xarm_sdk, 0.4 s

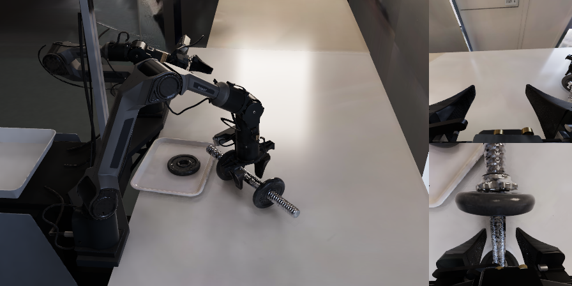R 322 -53 41, 6 6 -100, 75 66 9, 60. L 180 300 159, 93 3 -36, 2 -100 -4, 100. Camera 327 -1155 841, -7 84 -53, 100 8 0
right.set_servo_cartesian([322.2, -52.7, 40.5, 175.1, -0.4, 131.3])
right.set_gripper_position(514)
left.set_servo_cartesian([180.2, 300.0, 158.8, -173.5, -68.6, -5.2])
left.set_gripper_position(850)

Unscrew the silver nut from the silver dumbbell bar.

right.set_servo_cartesian([319.9, -56.2, 57.5, 175.9, -0.3, 131.1])
right.set_gripper_position(524)
left.set_servo_cartesian([180.3, 299.9, 158.9, -173.6, -68.6, -5.1])
